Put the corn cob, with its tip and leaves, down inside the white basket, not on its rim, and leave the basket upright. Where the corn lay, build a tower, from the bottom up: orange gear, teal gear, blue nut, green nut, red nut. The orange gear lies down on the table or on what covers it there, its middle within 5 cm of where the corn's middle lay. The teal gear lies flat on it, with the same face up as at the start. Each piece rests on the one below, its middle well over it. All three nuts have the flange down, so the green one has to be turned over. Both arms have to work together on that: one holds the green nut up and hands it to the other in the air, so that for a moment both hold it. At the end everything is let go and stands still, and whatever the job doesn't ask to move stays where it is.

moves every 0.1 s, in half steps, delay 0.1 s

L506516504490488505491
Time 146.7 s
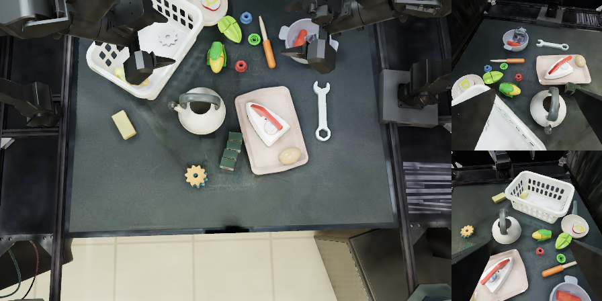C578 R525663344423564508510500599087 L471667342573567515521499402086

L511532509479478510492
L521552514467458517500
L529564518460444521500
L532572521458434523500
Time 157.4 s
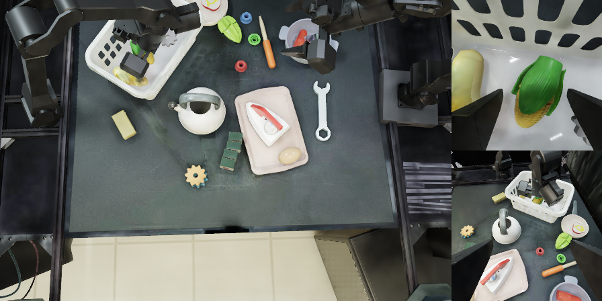C578 R526663344423564508510500599086 L440728365464593512540504592070

L528400472503518484500
L538394455502528478500
L541400441502536478500
L546418427500544476500
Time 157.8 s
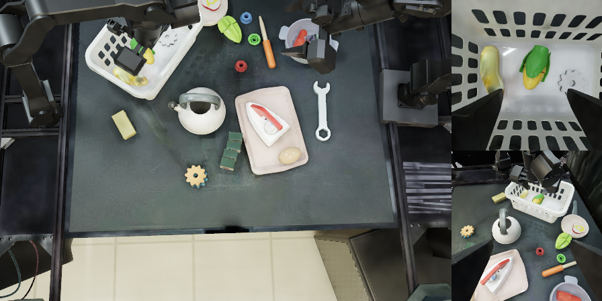C578 R526663344423564508510500599086 L446710359476596518552497586070

L549430418498548474500
L547452407496554474500
L548466403496556474500
L544492397496560478500
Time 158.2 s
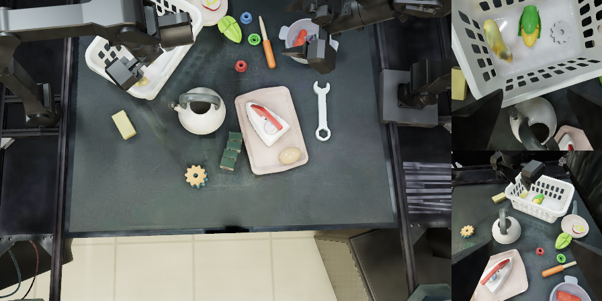C578 R526663344423564508510500599086 L456698342500598520576487563070

L542508395495560482500
L538526395495560488500
L538534395495560492500
L536544395496558502500
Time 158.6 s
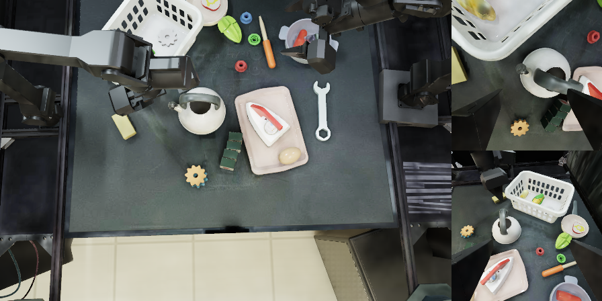C578 R526663344423564508510500599086 L464700322519598512594479528070

L536548397497554508500
L536552399499550514500
L538552399499550518500
L538558405500546524500
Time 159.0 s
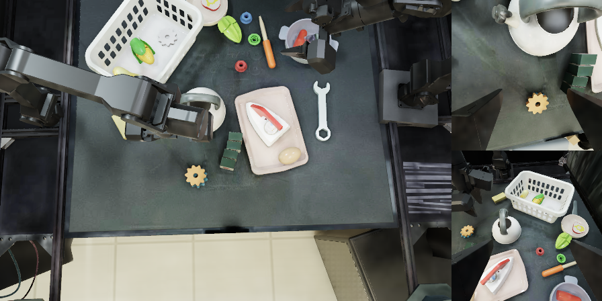C578 R526663344423564508510500599086 L472710302515599503599485492070

L537562411500542526500
L527556434501530518500
L522546454501520512500
L510524479500508506500
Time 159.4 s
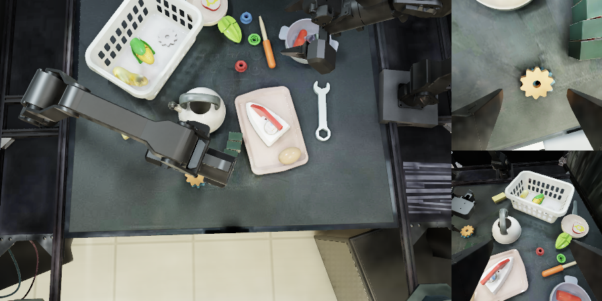C578 R526663344423564508510500599086 L478722286501600501594499467070

L505508492
hold
hold
hold
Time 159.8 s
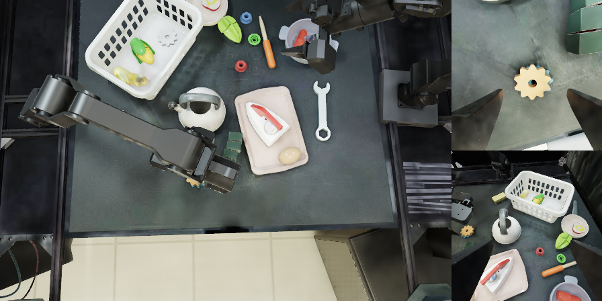C578 R526663344423564508510500599086 L479724285499600501594501465070

hold
L500500500500518500500
L502500502502534500500
L500498498502562498500
L500496498502580498500
L500490496502590500500
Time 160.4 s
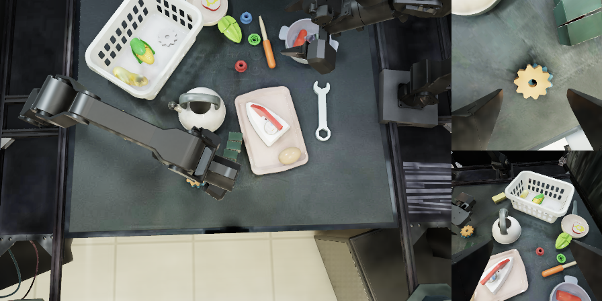C578 R526663344423564508510500599086 L480724285499600501580501439070

L504482494502592500500
L502478494504592498500
L498476496504592498500
L496480500502592498500
